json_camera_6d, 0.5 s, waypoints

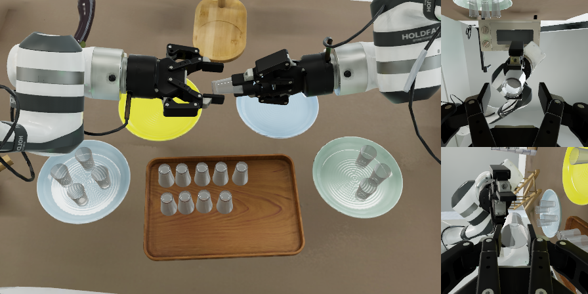R 33 -110 808, -99 13 6, 11 46 88, 33. L 0 -114 803, 99 6 14, -1 -88 47, 68. Camera 850, 2 -49 -87
{"right": {"position": [0.033, -0.110, 0.808], "rotation": [-0.091, -0.881, 0.465, 0.110, 0.455, 0.884], "gripper": 0.033}, "left": {"position": [0.000, -0.114, 0.803], "rotation": [-0.151, 0.469, 0.870, -0.015, -0.881, 0.473], "gripper": 0.068}}

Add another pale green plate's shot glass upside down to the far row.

{"right": {"position": [0.036, -0.108, 0.813], "rotation": [-0.018, -0.873, 0.487, -0.029, 0.487, 0.873], "gripper": 0.000}, "left": {"position": [0.006, -0.109, 0.812], "rotation": [-0.027, 0.484, 0.875, -0.019, -0.875, 0.483], "gripper": 0.068}}
